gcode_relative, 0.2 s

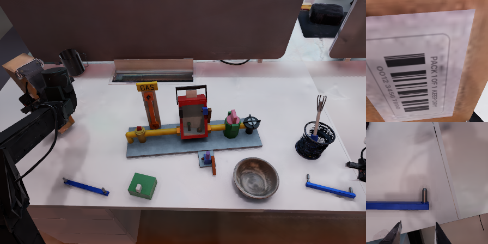R 309 -458 96, 25 -5 -97, -24 -97 -1, 27. L 521 504 215, 54 80 -26, 83 -55 0, 64. Camera 0 1 707, 63 7 -77, 6 -100 -4

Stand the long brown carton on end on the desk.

T1 G91 G1 X-0.4 Y-0.2 Z0.3 A0.0 B0.0 C0.0 S28.2
T2 G91 G1 X0.0 Y0.0 Z0.0 A0.0 B0.0 C0.0 S51.7
